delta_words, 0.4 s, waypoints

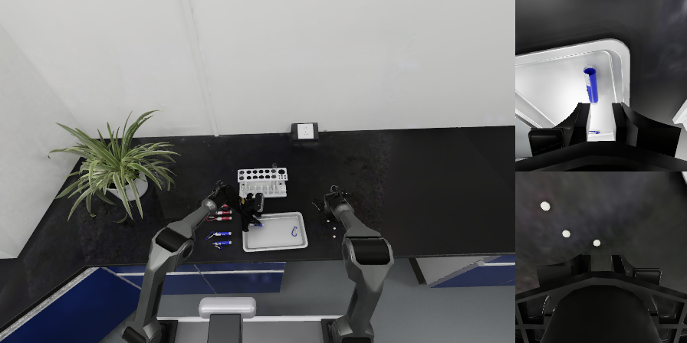R 278 881 475, 17 95 27, -78 -4 62, 24. L -27 876 462, 52 85 -2, 11 -5 99, 23. Camera 921, -2 77 63, 100 3 0

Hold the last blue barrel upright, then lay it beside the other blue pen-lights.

R right 0 tipaway 0 close 1 L left 1 down 22 near 9 tipnear 2 tipleft 1 open 1
